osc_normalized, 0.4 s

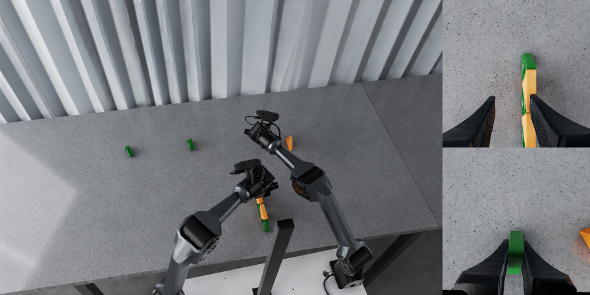R 567 -161 27, 53 -30 -79, -50 -87 0, 13. L 278 -35 92, 29 -2 -96, 1 -100 2, 39. Camera -319 202 1206, 59 -12 -80, -21 -98 0

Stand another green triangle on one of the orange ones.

[-0.006, 0.003, 0.026, 0.000, 0.000, 0.000, 1.00, 0.252, 0.137, 0.021, 0.029, -0.070, 0.062, 0.19]
